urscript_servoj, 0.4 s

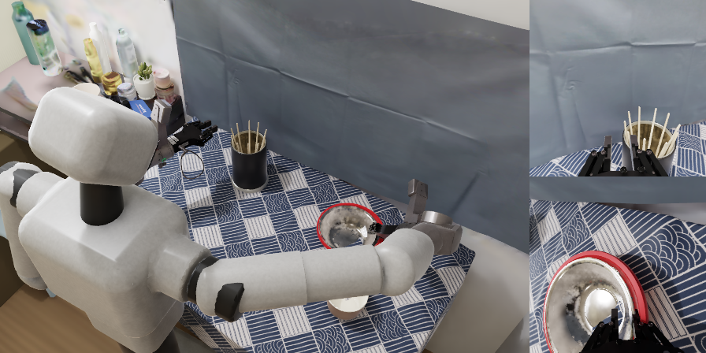R joints -85 125 41 -56 106 25 44, 524 -374 54, 34 55 -76, 29 -83 -47, 17. L joints 8 10 7 -121 -10 25 -8, 511 140 232, 94 -35 -5, -35 -94 4, 23. Camera -336 -506 1154, 60 33 -73, 49 -87 0
servoj([-1.4868, 2.1896, 0.7102, -0.9756, 1.8566, 0.4441, 0.7678]) # right
rq_move(195) # right
servoj([0.1440, 0.1796, 0.1259, -2.1143, -0.1781, 0.4304, -0.1357]) # left
rq_move(171) # left

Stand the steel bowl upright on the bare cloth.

servoj([-1.5028, 2.1866, 0.7345, -0.9756, 1.8442, 0.4523, 0.7598]) # right
rq_move(255) # right
servoj([0.2414, 0.1872, 0.1897, -2.0445, -0.1453, 0.2134, -0.1610]) # left
rq_move(174) # left
